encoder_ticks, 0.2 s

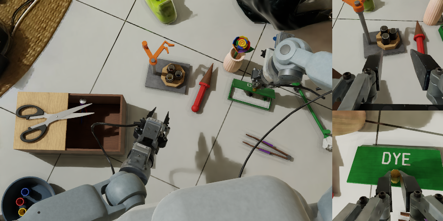R joints -17 37 -58 85 138 -25 44, 369 -272 78, -2 12 -99, -36 -93 -11, 13. L joints 51 -41 52 -113 -44 3 -43, 322 32 185, 70 -40 -59, -50 -87 -1, 36. Camera 115 53 1435, 16 -3 -99, -17 -99 0
1856,2464,1383,3010,3614,1762,2552,13,2629,1583,2641,760,1551,2084,1564,36

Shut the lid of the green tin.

1815,2438,1366,3105,3516,1900,2543,0,2629,1583,2641,760,1551,2084,1564,36
